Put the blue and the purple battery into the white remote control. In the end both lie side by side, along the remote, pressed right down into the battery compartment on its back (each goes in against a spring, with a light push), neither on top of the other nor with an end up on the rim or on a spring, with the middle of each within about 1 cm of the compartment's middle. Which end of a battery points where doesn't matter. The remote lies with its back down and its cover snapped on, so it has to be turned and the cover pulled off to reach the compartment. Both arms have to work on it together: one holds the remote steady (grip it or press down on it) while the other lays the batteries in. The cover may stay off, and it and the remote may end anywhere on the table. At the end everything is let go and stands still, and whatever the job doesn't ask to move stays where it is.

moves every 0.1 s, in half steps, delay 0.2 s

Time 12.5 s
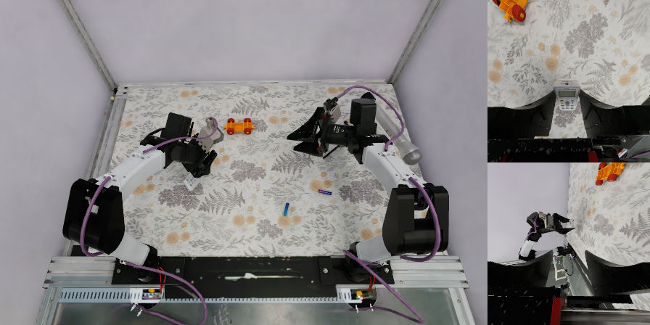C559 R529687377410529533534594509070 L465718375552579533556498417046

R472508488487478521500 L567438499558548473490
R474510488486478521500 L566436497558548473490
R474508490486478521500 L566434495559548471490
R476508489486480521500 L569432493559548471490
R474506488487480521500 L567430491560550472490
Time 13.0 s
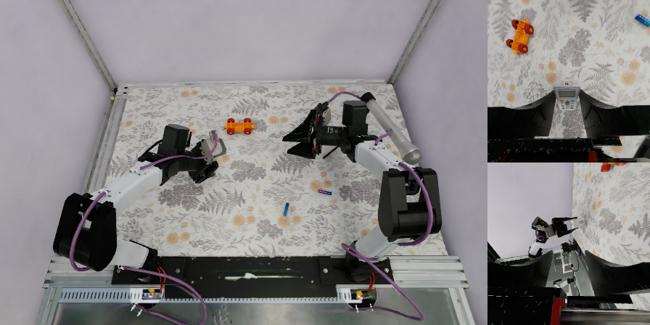C559 R526692378406524524525597502070 L471716372566566537537515408046

R477506487487478521500 L567428491560550472490
R477508487487478521500 L566426488562550473490
R477508487486478521500 L565426486562548473490
R479508487486478519500 L565426484564546475490
R479506487486478519500 L563426483566544476490
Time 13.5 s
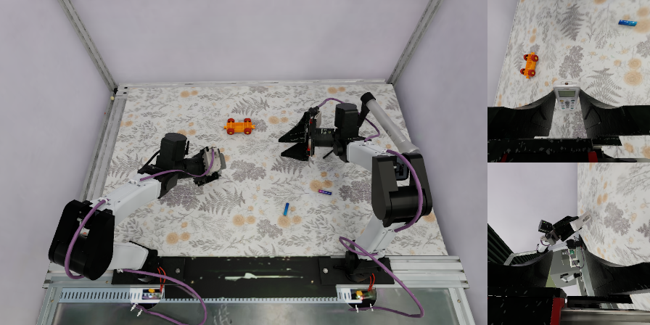C559 R522696379403516515516599494070 L477714370579550535519535408046

R479506487486478519500 L561424483568542476490
R479506487486478519500 L558424482570542475490
R477504485486478519500 L556424479570542475490
R477502485486478519500 L556426479568542476490
R477498485492482514500 L555432477567542478490
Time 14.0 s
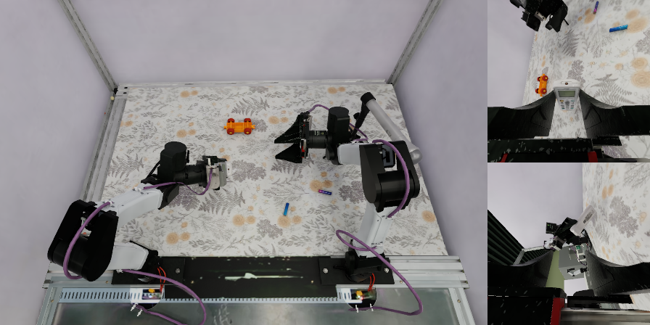C559 R518700380401508507507599485070 L483710368588535531505559419046

R478494483497486512500 L554436474565540478490
R475488484500488506500 L550438471567540478490
R475490486503492505500 L551438469567540478490
R474496488501492502500 L549434469564540479490
R475498493 L543436469560536480490
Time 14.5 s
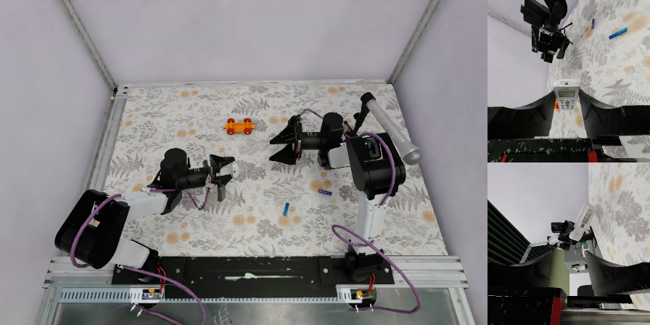C559 R514702379400501500501598481070 L489707366595520523498580440046

R478498498 L537440467553532482490
R479496500 L534446468549530483490
R480496503 L533452466546530486490
R479496506 L531456467544528486490
R481498507 L528456469539526489490
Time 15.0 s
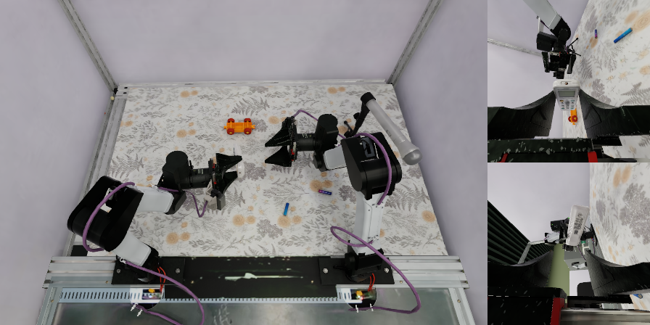C559 R510702377400501497501598481070 L494703364599509512496593463046

R485496508 L523458473531520488490
R489494509 L519460478524516490490
R493492510 L516464482517512491490
R493492510 L515468484512512493490
R493492508 L513470483512510493490
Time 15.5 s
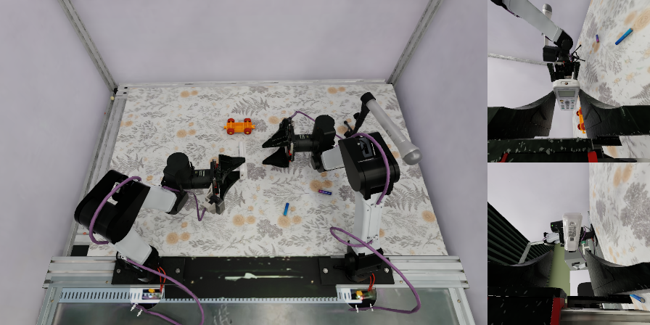C559 R509702377400501496502598480070 L496701362600505506496597475046

R493492508 L513472483510510495490
R493492508 L513472485510510495490
R493492508 L513472485510510495490
R493492508 L513472485510510495490
R493494508 L513472485510510495490
R494496505 L513472485508510494490
L513472485508510494490
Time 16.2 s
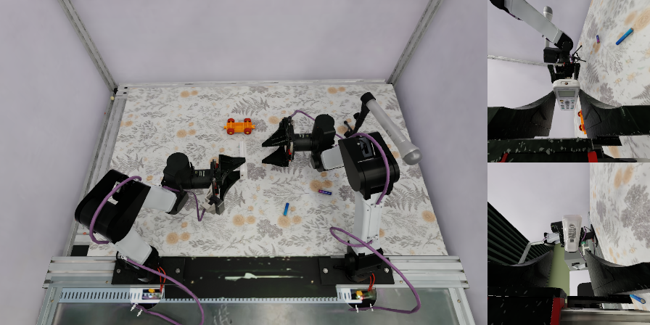C559 R508702377400501497501598481070 L496701362600505505496597477046

L512472487508508494490
L512472487510508495490
L512472487510508495490
L512472487508508494490
L512472487508508494490
L512472487508508494490
L512472487508508494490
L512472487508508494490
L512472487508508494490
L512472487508508494490
L512472487508508494490
L512474489508508494490
L509476492508506494490
L505480497506504495490
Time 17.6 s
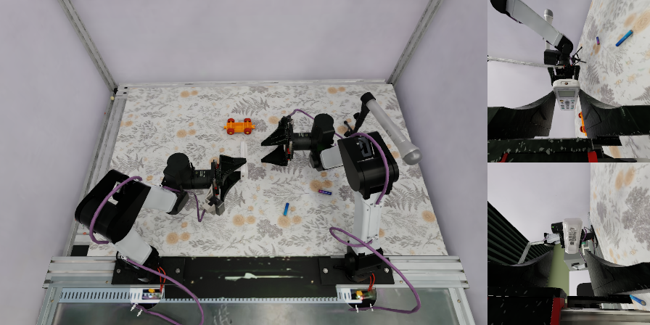C559 R508701378400500497501598481070 L497700360600504503497598478046

L504484499
L504488501
L504488501
L504490501
R491500502 L504490501
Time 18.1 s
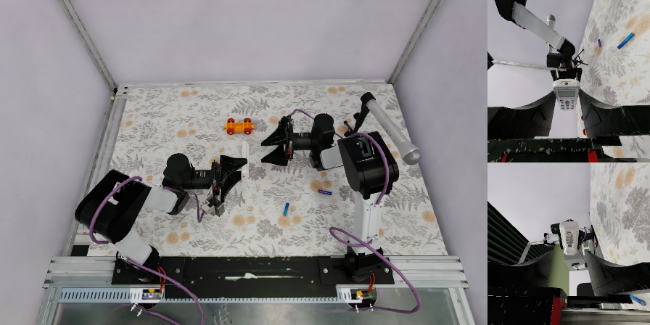C559 R508701378400500497501598481070 L498699359600503501498598481046

R483502501502500501500 L503490503
R474502503504500499500 L501490502
R470502502 L501490502
R470502504506502500500 L501490502
R472506504506502500500 L503490503
R474508505 L501490502
R474508505 L501490502
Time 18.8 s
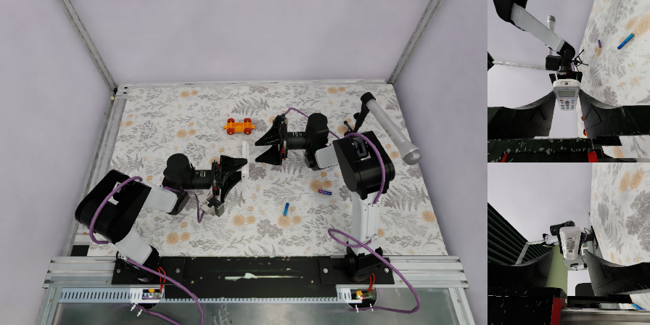C559 R503701378400500496501599483070 L498699359600503501498598481046

R482504503 L501490502
R484502504 L501490502
R485504502 L501490502
R484504504 L501490502
R482504503 L501492502
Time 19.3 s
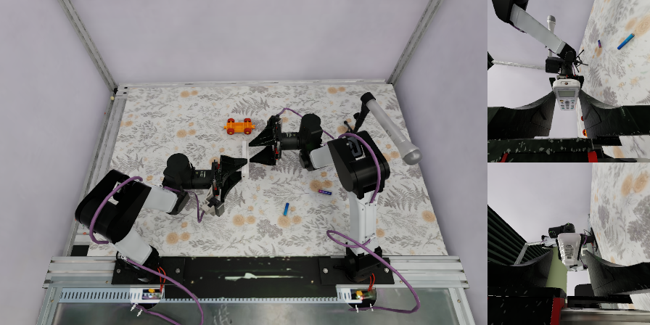C559 R498701378400500496501599484070 L498699359600503501498598480046

R482504503 L500494500
R482504503
R489506503
R493506502
R499506502
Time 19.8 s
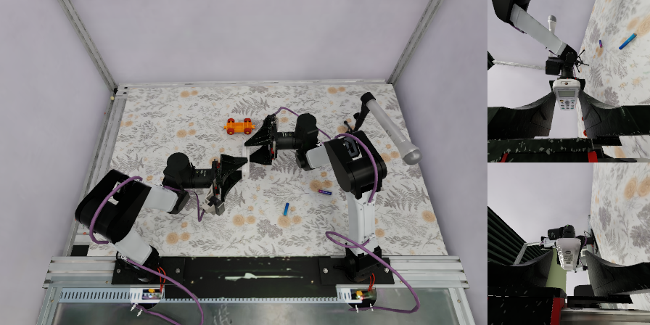C559 R495701378400500496501599485070 L498698360600502501498598480046

R499506502
R499506502
R499506502
R500506500
R500506500
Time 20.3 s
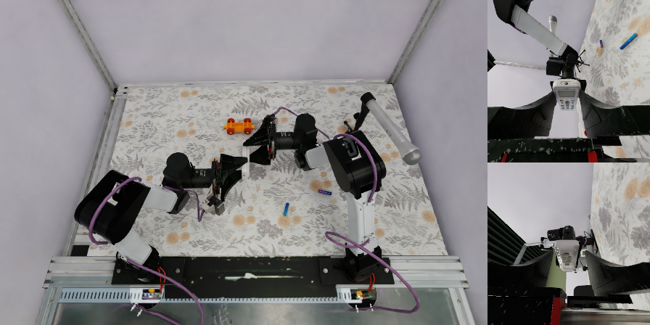C559 R494701378400500496500599485070 L498698360600502501498598481046

R500506500
R500506500
R500506500
R500506500
R500504500
hold
R500502500498500499460
R500500500500500500460
R500498500500500500460
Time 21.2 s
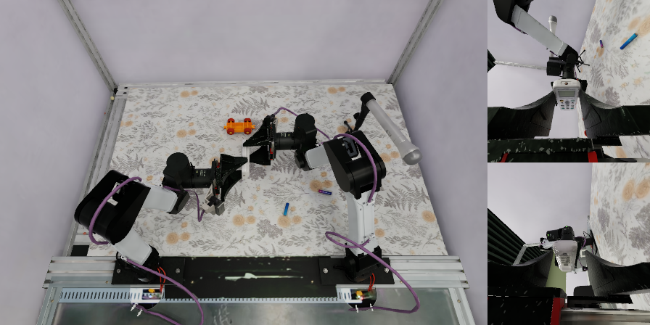C559 R494702378400501497501599485065 L498698360600502501498598481046

R501502498498500499460 L499496502
R501500498498500499460 L499496502
R501500498498500499460 L499496502
R501502498 L500496500
L499496502
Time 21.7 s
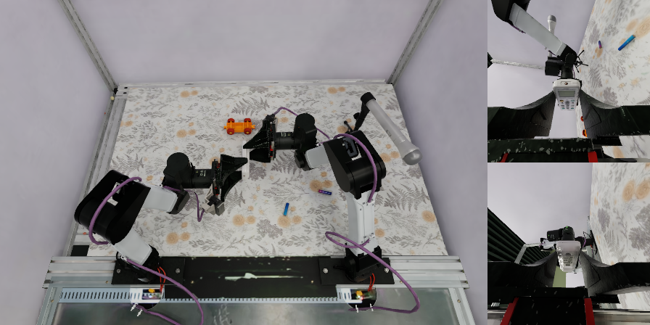C559 R494702379400501497501599485047 L498698360600502501498598479046

L500496500
L499496502
hold
hold
hold
L499496502
hold
L500496500
L502496501
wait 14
L500496500502500499524
L500496500502500499524
L500496500502500499524
R500494500 L498510501491500503500
R499492502508500502490 L497514503488498505500
R500492500508500502490 L497514503488498505500
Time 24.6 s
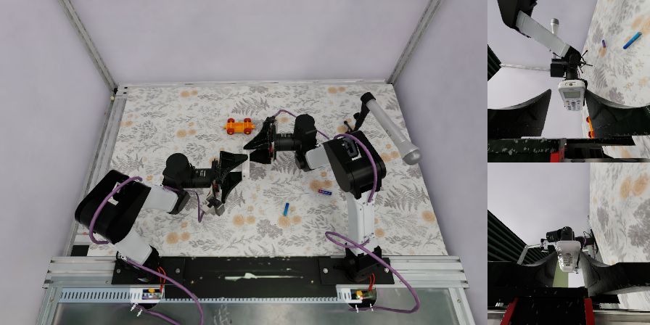C559 R495703378400502497502598482047 L498696359600500500500599485070

R500492500508500502490 L497514503486498504500
R499492502508500502490 L497514503486498504500
R500492500508500502490 L497514503486498504500
R506492500508500502490 L468514503486498504500
R515492500508500502490 L439514503486498504500
R515492500508500502490 L435516502484498504500
R521492500510500501490 L416516500484496504500
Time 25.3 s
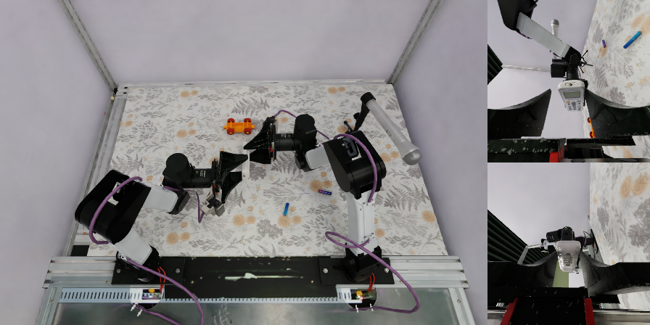C559 R494703378400502498502598481047 L498696359600500499499599487070

R528492498511498499490 L411514497484498504500
R530496498506502485490 L424530488466492502500
R528496496502506473490 L449550476445488502500
R526494491499510462490 L477562470427484499500
R523500492497514455490 L490562476419478499500
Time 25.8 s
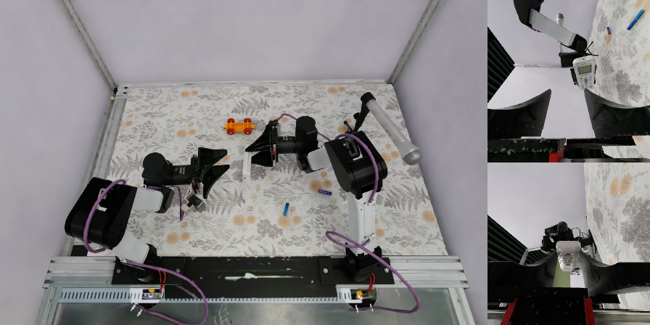C559 R496707378400507499507597478047 L484692361600498504502600496070

R523518494492516450490 L496560484415470498500
R521528498488516449490 L497566491411466497500
R519524499488516449490 L493578496405462497500
R518512501490516449490 L489590501401460498500
R517502499494516450490 L489596501400460500500
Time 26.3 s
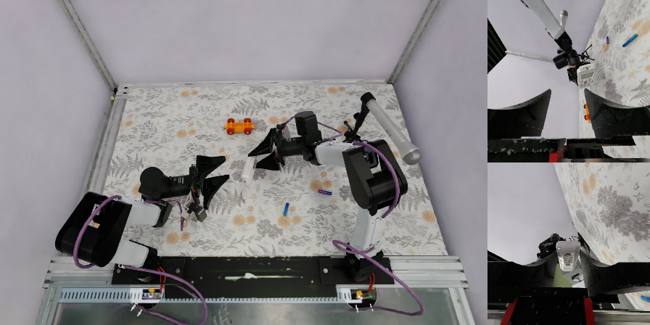C559 R500711375406535506531590468047 L484692355599494512508597477070

R515498500494514450490 L487596500400460500500
R516496503493516452490 L485600500399460501500
R517498505493516452490 L484608497399458501500
R517498505493518452490 L482614497399458503500
R517494505493518452490 L483620495400458506500
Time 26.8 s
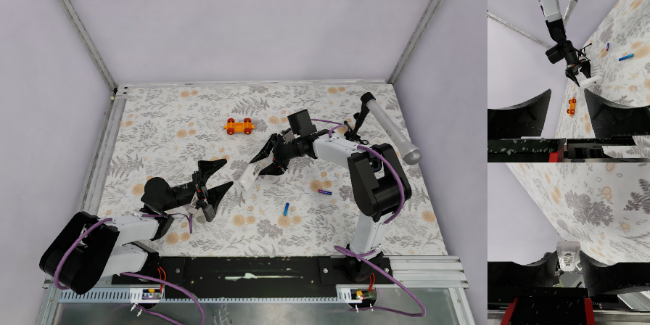C559 R503717372424564507555570455047 L486692353596493528520585452070

R517492507493518452490 L478622496400458506500
R517494507491520453490 L476622495402458506500
R519500508489522453490 L477620493404456507500
R519510506485524452490 L477614493408456508500
R520520504484526449490 L478606491410456507500
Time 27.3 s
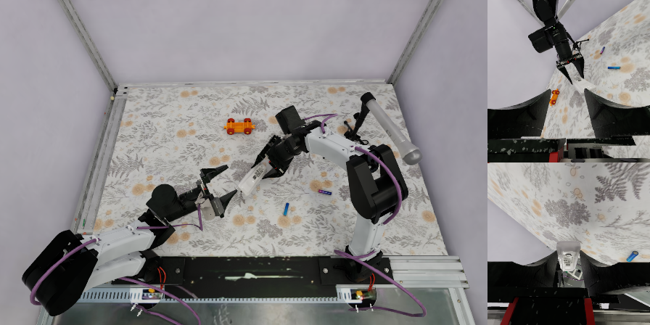C559 R506720370448585507571548448047 L488697350590500543533564430070

R522524502482526449490 L477594493415456504500
R523522500484528449490 L477588493418456503500
R523518500484528449490 L476588489420456503500
R522520502485526452490 L477584487422456504500
R520522502486524454490 L477580485424456504500
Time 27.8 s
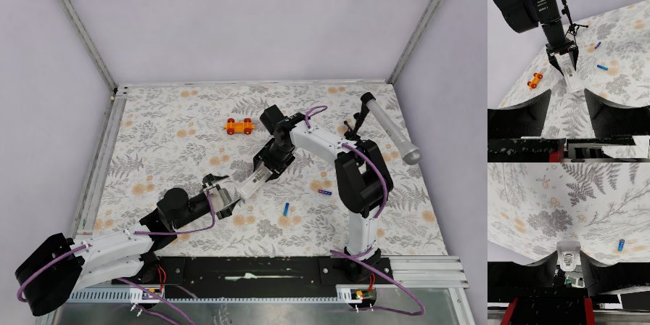C559 R508724369477597502575520437047 L489704348583515554546536419070

R518528501491520468490 L477584487425456505500
R516532501494516479490 L476590489425456505500
R511532505499512489490 L477600493439464509500
R506536508500508494490 L480602496452474509500
R504538507499508496490 L484598499466480509500
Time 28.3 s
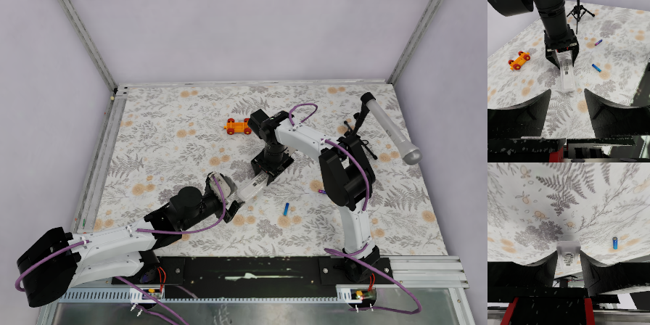C559 R510730368497600497572500431047 L491709348574530561561510421070

R500532508501506498490 L489584503475484507500
R497522512502506501490 L489574503480486504500
R496514513504506501490 L482562499482488503500
R496512513504506501490 L478560496482488503500
R497512512502506501490 L476560495482488505500
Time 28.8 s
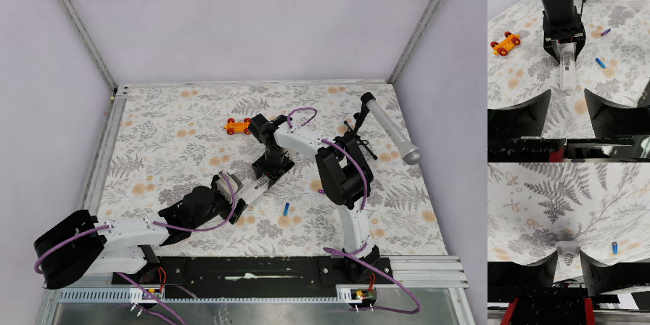C559 R512734367500600496571497430047 L493719349570538561565504424070

R497512510 L478564496479490506500
R497512510 L475570495479490508500
R497512510 L475568495479490508500
R499514510 L476568491479490508500
R497514510 L474562490479490508500
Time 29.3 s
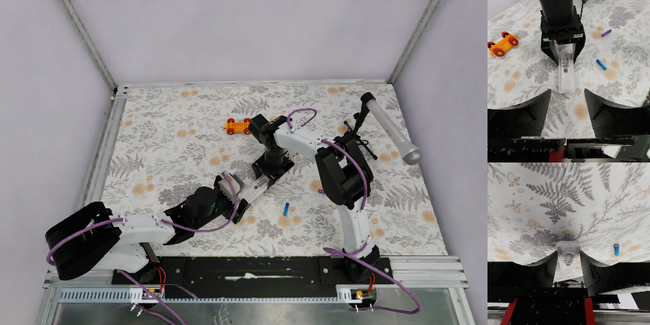C559 R511735368499600496571498430047 L495721351570536561565503424070

R498512508 L470556489479490506500
R500510508 L468552488479490506500
R500510508 L467552486479490508500
R497508510 L467556486478490510500
R497508510 L467558486478490510500
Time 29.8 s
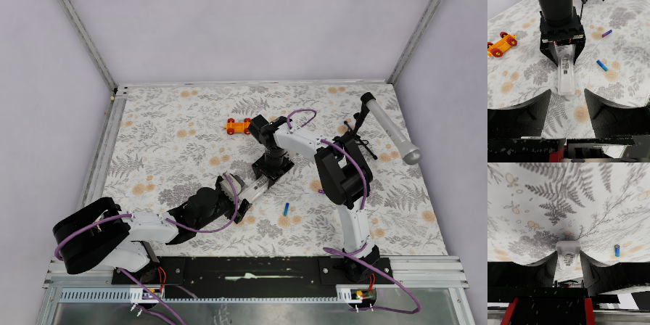C559 R511735368499600496571498430047 L496722351571535562565503424070

R497508510 L467558486478490510500
R497508510 L465558485478490510500
R499508510 L465558485478490512500
R498506508 L463560485478490512500
R498502508 L465558485478490512500
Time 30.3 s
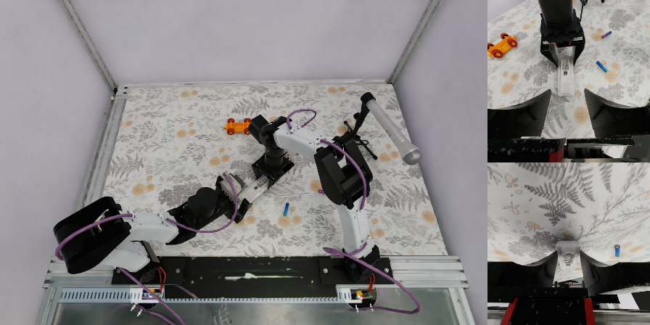C559 R511736368500600496571498430047 L496722351571534562565503424070

R498500508 L462558487478490512500
R498500508 L465558485478490512500
R498500508 L465558485478490512500
R498500508 L465558485478490512500
R500500508 L462558487478490512500
R500500508 L462558487478490512500
R498500508 L465558485478490512500
R498500508 L465558485478490512500
R498500508 L465558485478490512500
R498500508 L465558485478490512500
R498500508 L465558485478490512500
R496500507 L465558485478490512500
R496500505 L462558487478490512500
R496500505 L462558487478490512500
R496500507 L467556486478490512500
R498500508 L470550489480492511500
R498500506 L470550489480492511500
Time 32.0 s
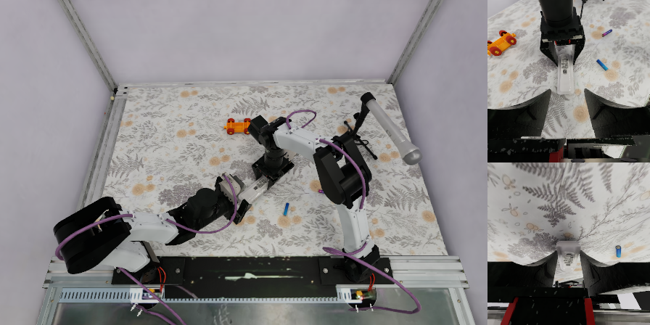C559 R511736368500600496570497429047 L495723351571535562565502424070

R498500506 L470550489480492511500
R496494505502500501514 L473554492480492511500
R496488505502500501514 L476558497482494511500
R496472505502500501514 L481560501482496511500
R498454506 L486552504483496509500
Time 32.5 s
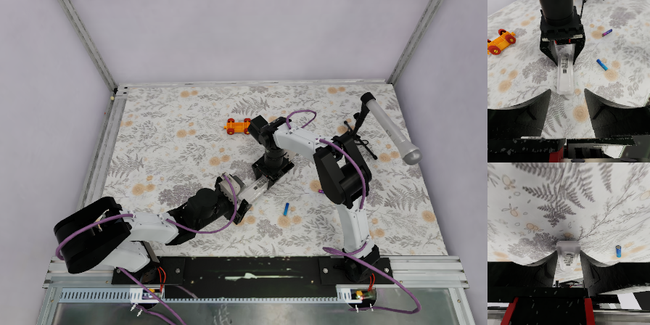C559 R511736368500600496570497429052 L495724351570536561565502424070

R498438506 L492542506486498506500
R502430501 L496534507488498505500
R505438497504488499500 L501528511489500503500
R506446493510476501500 L504522514491500502500
R506454495517464505500 L506518514491500502500
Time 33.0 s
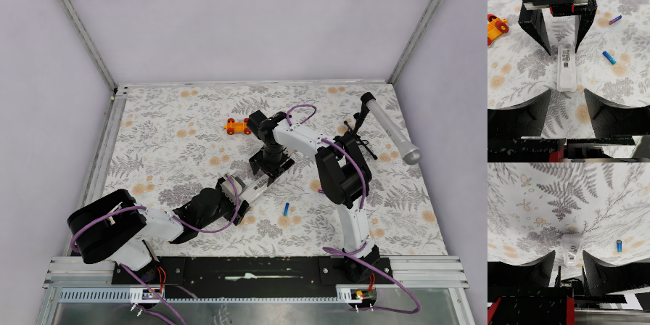C559 R510732370499600497570499428060 L494730352568541560566501425070

R504454499523452507500 L507516512491498502500
R501458498526446510500 L505518512491498502500
R498464501528442510500 L503518511491496502500
R496470505531440509500 L501520511491496503500
R496472507531440509500 L500520513491496503500
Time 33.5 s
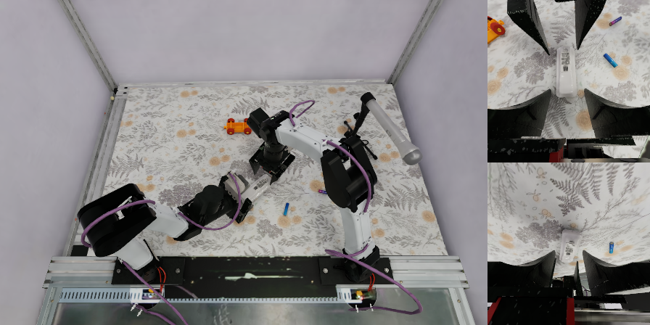C559 R511728369497600503581504442060 L497731354570541559565501424070

R495470511532440512500 L502518513491496503500
R492468512534440512500 L500522513491496503500
R492466514534440512500 L497522510491496503500
R488464513535438515500 L494520507491496503500
R485464514535438515500 L493518504491496503500
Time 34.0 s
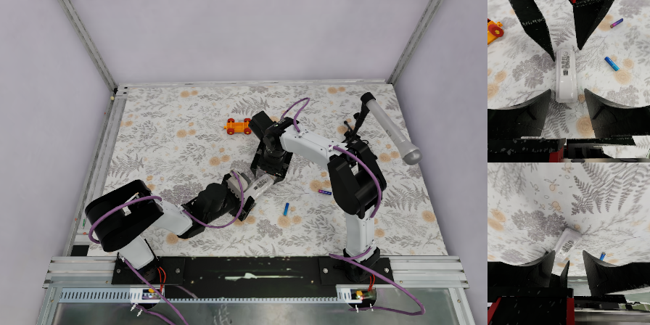C559 R512728368491599512595512470060 L499732356570540559565500424070

R484466512533438514500 L493516504493496504500
R482466511533438516500 L491516503491496503500
R480466511533436516500 L491516503490496505500
R479464508532436518500 L491518502490496505500
R478462510534436518500 L491518503490496505500
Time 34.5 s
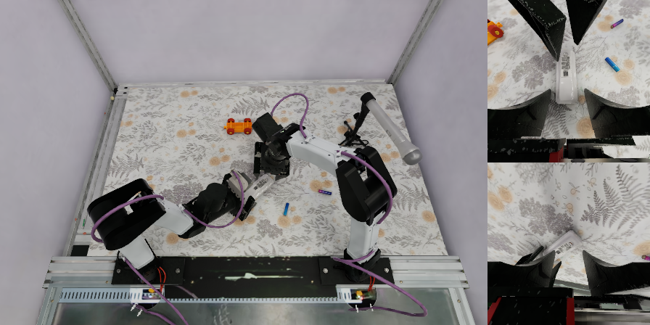C559 R512727369482596522598518502060 L499732356570540559565500424070

R478460512534436518500 L489520501490496505500
R478462512534436518500 L489520501490496505500
R478462512534436518500 L489520501490496505500
R480462513534436520500 L489520501490496505500
R481462513534438520500 L489520501490496505500
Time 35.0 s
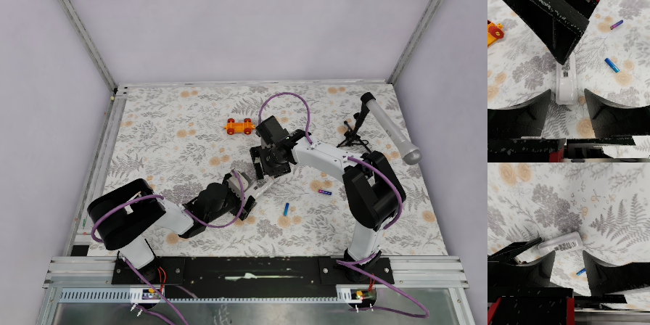C559 R511726369470592525591520536060 L499732356570540560565500424070

R481460515534440520500 L489520501490496505500
R481466513528452517500 L489520501490498505500
R482472511521466514500 L490520497490498505500
R485472510515478513500 L493518496493498504500
R487472509511486512500 L495514494493500502500
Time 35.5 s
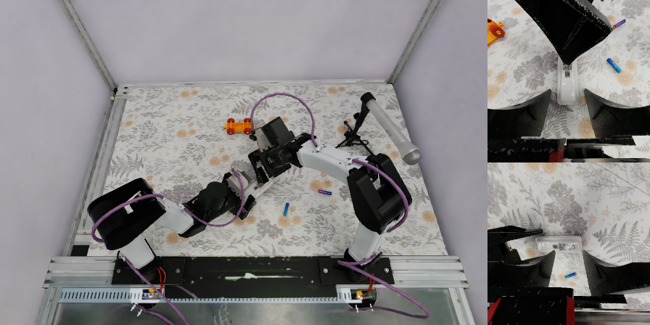C559 R510726369458587524576519562060 L499732357569541560565500424070

R489474507511488512500 L497512495493500502500
R489474507509490511500 L497508495
R489474507509490511500 L497508495
R489474507509492511500 L497508495
R489474507509492511500 L497506497
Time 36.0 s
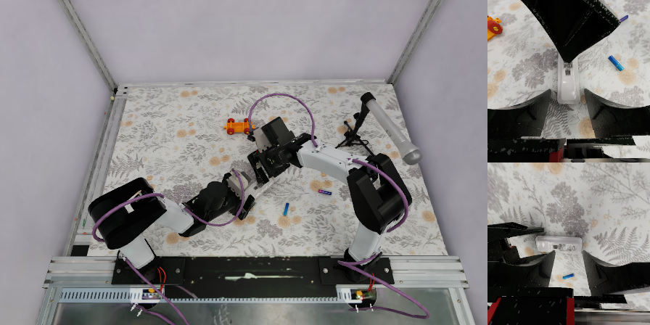C559 R510726369457587524573518566060 L498733357569542559565500424070

R489474507509492511500 L497506497
R489474507509492511500 L497506497
R489474507509492511500 L497506497
R489474507509492511500 L497506497
R489474507509494511500 L497506497
R492478506508496509500 L497504497
R494486505505496506500 L499502498
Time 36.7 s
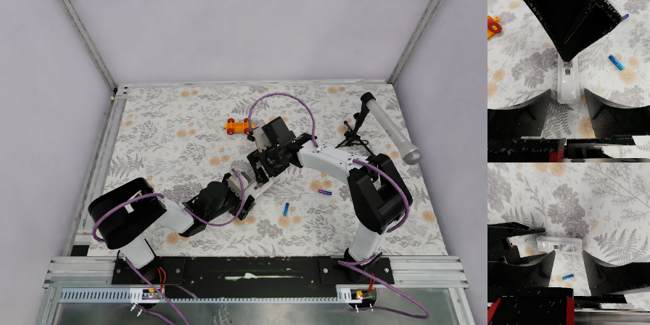C559 R509725370454586524571519567060 L498734357568543559565500424070

R498496501
hold
hold
hold
hold
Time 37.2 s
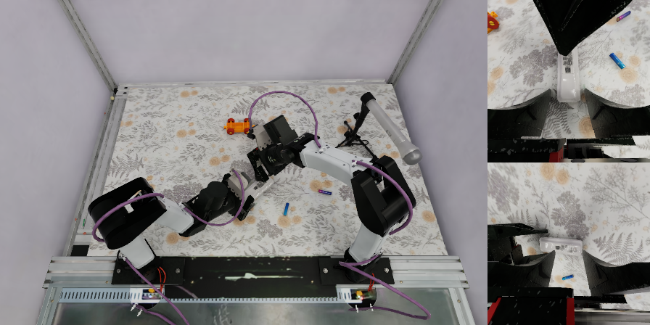C559 R508723370451584526570519569060 L498735357568544558565499424070

R500506500498502499472 L500498500501500498460
R501510498496502499472 L500498500501500498460
R499516498496502499479 L500498500500500500460
R499520498495504496500 L500498500502500501460
R499526498493504496500 L500498500502500501460
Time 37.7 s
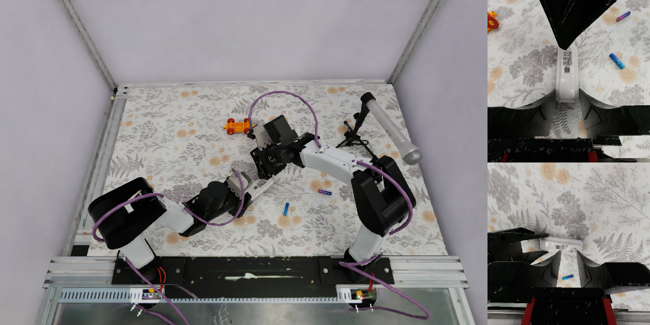C559 R508723370451583526569519569033 L498735357568544558566499424046

R499528498493504496500 L500498500502500501460
R497534495491504495500 L499502498
R497538495491506495500 L497506495499500502490
R497534495491506495500 L493510494497500503490
R497530495491506495500 L492514491496500505490
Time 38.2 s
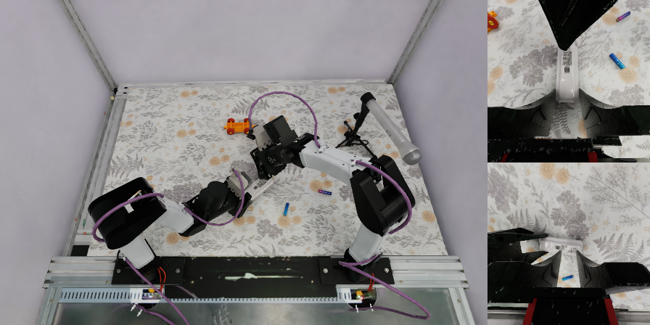C559 R508724370451584525570519569032 L498735357568544558566499424046

R497524495493504496500 L491518489496500507490
R497522495493504496500 L487522488493500508490
R499522498495504496500 L486526485493500510490
R499522498495504496500 L484530485493500510490
R497522495495504496500 L480534482490500512490
R499522496493504496500 L478536481490500514490
R499522496493504494500 L477542479487500515490
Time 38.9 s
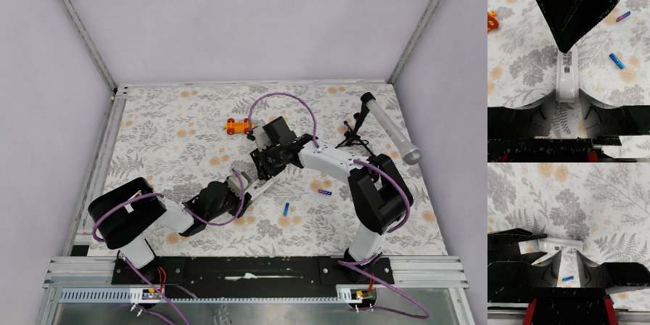C559 R508725370452584525570520569032 L498735357568544558566499424046

R499522496493504494500 L474544476487500517490
R499522496493504496500 L472548475486500519490
R499522496493504496500 L471552473484500518490
R499522496493504496500 L467556471484500520490
R499522496493504496500 L465560469483500522490
R499522496493504496500 L464564466481500523490
R499518496495504496500 L460568465480500525490
R499510498 L460568465480500525490
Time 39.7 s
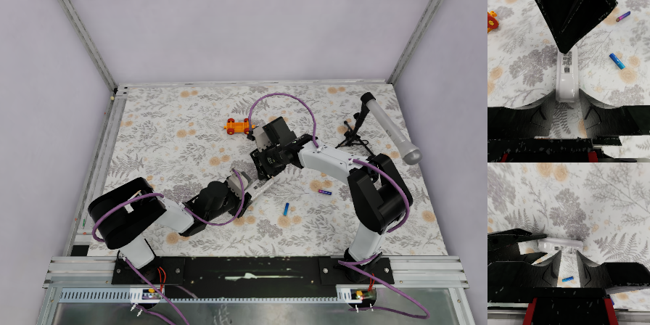C559 R508726370452584524570520568032 L498735357568545558566499424046

L460568465480500525490
L462568466480500525490
L462568466480500525490
L460568465480500525490
L460568465480500525490
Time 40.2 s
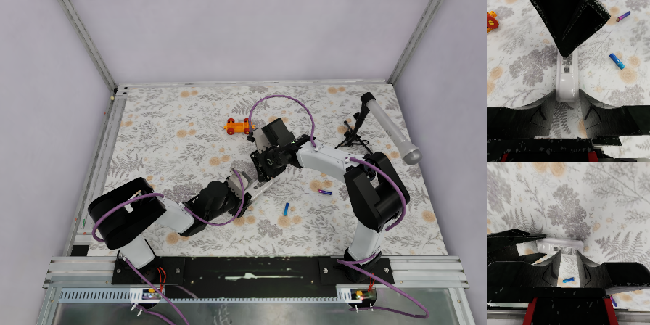C559 R508728370453585523572521566032 L498735357568545558566499424046

L460568465480500525490
L460568465480500525490
L460568465480500525490
L460568465480500525490
L460568465480500525490
R500500500 L460568465480500525490
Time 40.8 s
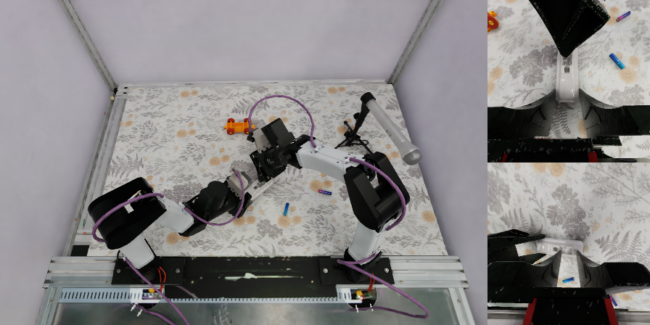C559 R509728370454586524572521566032 L498735357568545558566499424046

R499502498498502499500 L460568465480500525490
R499504498 L462568466480500525490
R499506498498504499500 L460568465480500525490
R501508498 L460568465480500525490
R501510498499504498500 L460568465481500523490
R501512496 L460568465480500525490
R503514497 L460568465480500525490
R503516497497502497500 L460568465480500525490
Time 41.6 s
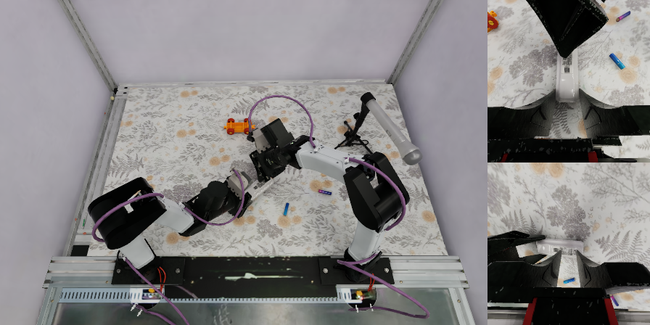C559 R508728370455586524573520565032 L498735357568545558566499424046

R505516497 L460568465480500525490
R503518497495502496500 L462568466481500523490
R504516495 L460568465480500525490
R503516497 L460568465480500525490
R503514497 L460568465480500525490
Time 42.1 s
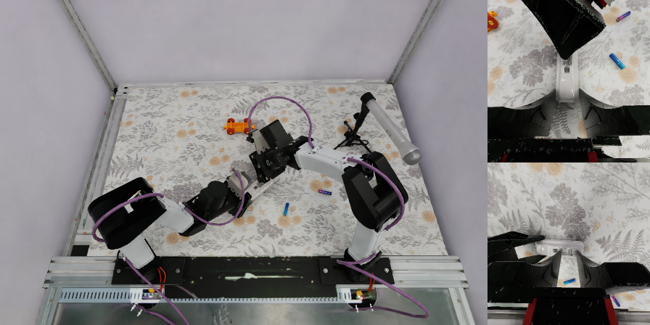C559 R508729370456586524574520564032 L498735357568545558566499424046

R503516497495500496500 L460568465480500525490
R504518495495500496500 L462568466481500523490
R506516495 L460568465480500525490
R504510495 L460568465480500525490
R504510495 L460568465480500525490
